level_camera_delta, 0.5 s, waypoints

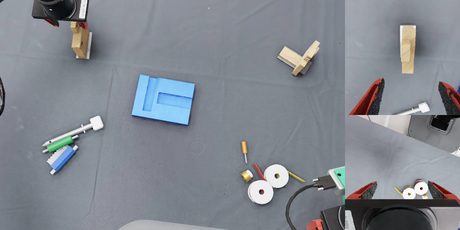R 305 727 -40, -2 99 -10, -97 -4 -23, 98. L -227 775 380, 1 100 1, 100 0 -8, 57. Camera 921, 0 97 22, 100 0 0

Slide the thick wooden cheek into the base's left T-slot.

R500500500 L499504514499498501499
